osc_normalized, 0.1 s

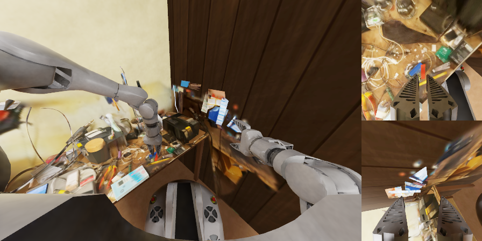R 187 -253 257, 94 0 -35, -35 1 -94, 119. L 233 188 51, 7 5 -100, -10 -99 -5, 26. Base. Camera -236 25 573, 87 0 -50, 0 -100 0

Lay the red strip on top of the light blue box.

[0.000, 0.000, 0.000, 0.000, 0.000, 0.000, -0.98, 0.013, -0.005, -0.006, -0.004, -0.005, 0.006, 0.54, 0.000, 0.000, 0.000]
